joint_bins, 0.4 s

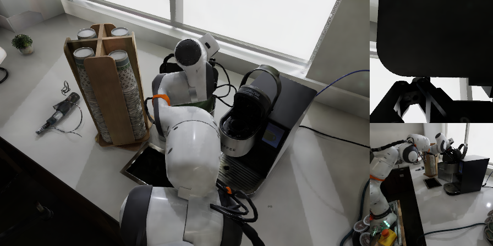R joints 8 45 15 -59 -23 155 15, 895 279 320, 76 20 -62, -26 97 0, 66. Camera 139 -6 866, 61 27 -75, 41 -91 0

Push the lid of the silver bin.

124 105 128 95 134 131 128 190
